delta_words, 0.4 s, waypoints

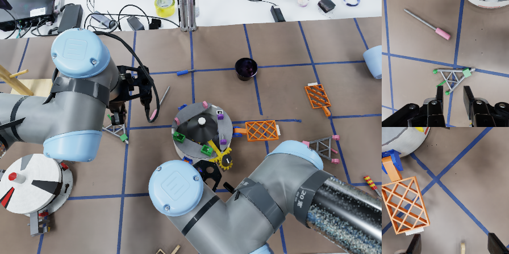R -33 653 71, 0 100 0, 76 0 -65, 82. L -211 572 331, -12 96 26, 14 27 -95, 28. Camera 803, -4 91 42, 100 4 0

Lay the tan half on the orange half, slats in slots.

R left 85 down 36 near 133 tipaway 0 open 1 L left 10 down 1 away 22 tipnear 3 ccw 1 tipright 1 close 1
